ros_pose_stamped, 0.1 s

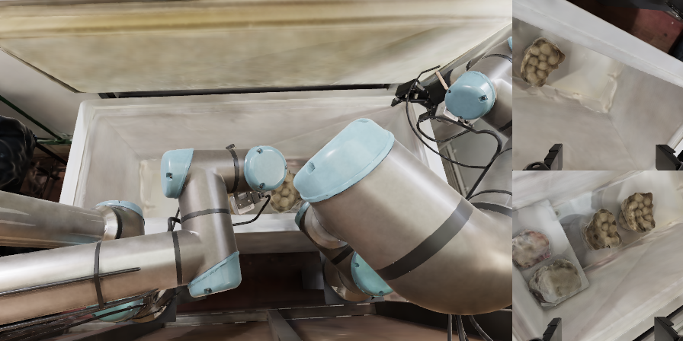R 400 -473 815, 22 24 -94, 43 84 32, 88. L 260 75 818, 32 42 -85, -37 88 30, 87. Camera -16 -27 1529, 36 -2 -93, -9 -100 -1
right_pose: {position: {x: 0.4004, y: -0.4735, z: 0.8149}, orientation: {x: 0.238, y: 0.957, z: 0.146, w: 0.079}}
right_gripper: {position: 0.0876}
left_pose: {position: {x: 0.2602, y: 0.0752, z: 0.8177}, orientation: {x: -0.156, y: 0.948, z: 0.191, w: 0.200}}
left_gripper: {position: 0.0875}

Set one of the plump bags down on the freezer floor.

right_pose: {position: {x: 0.4022, y: -0.4594, z: 0.7937}, orientation: {x: 0.258, y: 0.953, z: 0.147, w: 0.062}}
left_pose: {position: {x: 0.2651, y: 0.0714, z: 0.7966}, orientation: {x: -0.173, y: 0.946, z: 0.200, w: 0.188}}
